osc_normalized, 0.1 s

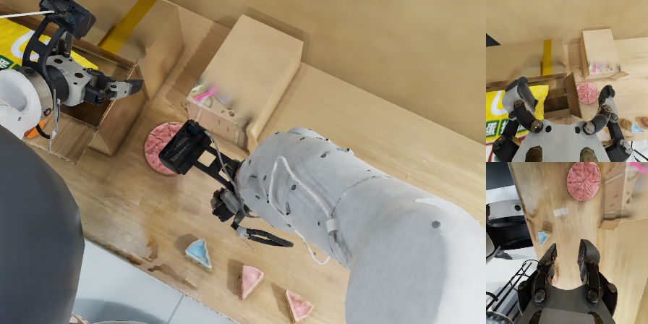R 386 3 150, 6 42 -91, 99 -13 1, 41. L 465 253 215, 82 -10 -56, -12 -99 0, 120. Camera 154 -152 965, 33 18 -93, 48 -88 0

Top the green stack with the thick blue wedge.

[-0.002, 0.001, -0.001, 0.000, 0.000, 0.000, 0.33, 0.000, 0.000, 0.000, 0.000, 0.000, 0.000, -1.00]
